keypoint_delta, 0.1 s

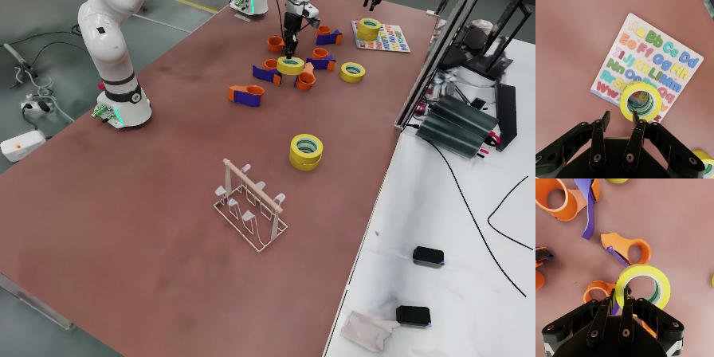R 139 744 1245, -3 99 -17, 21 -16 -97, 21. L 597 726 1730, -1 100 0, 44 1 -90, 52. Camera 873, 5 80 60, 100 -6 0

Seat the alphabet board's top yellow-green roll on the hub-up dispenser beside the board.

R462495581510495464493498504 L504506499501499504506500497
